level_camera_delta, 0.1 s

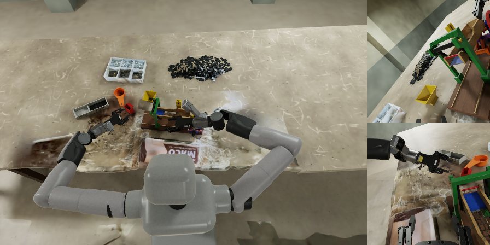R -88 975 522, -93 34 11, 20 25 95, 63. L -342 1037 629, 68 19 71, 47 63 -62, 35. Camera 1145, -1 88 48, 100 1 0

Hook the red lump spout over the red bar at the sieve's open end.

R500500500500500500501 L481507503477488490514
